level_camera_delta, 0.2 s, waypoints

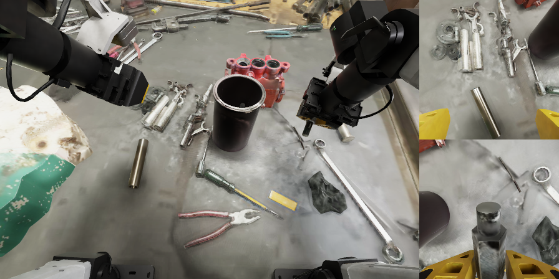R 240 355 287, 4 95 30, 90 9 -42, 21. L -157 265 288, 25 83 50, 89 0 -45, 68. Camera 546, 2 84 54, 100 -2 0

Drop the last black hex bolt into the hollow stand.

R480430510523485491479 L500500500500501500501
